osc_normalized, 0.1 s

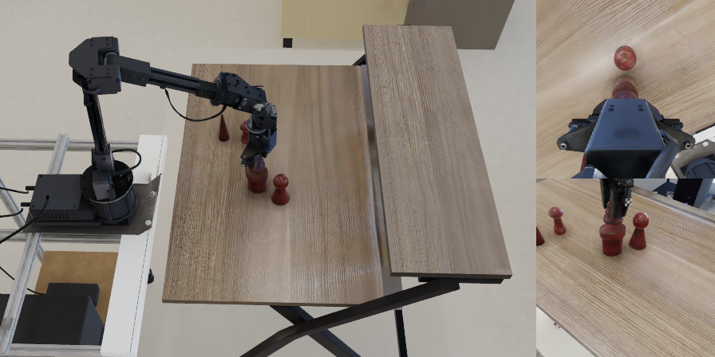R 288 45 98, -1 0 -100, -53 -85 1, 26. Camera 291 -684 1016, 2 59 -80, 100 -2 1

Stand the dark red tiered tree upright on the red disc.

[-0.001, -0.001, -0.036, -0.009, 0.016, 0.016, 1.00]
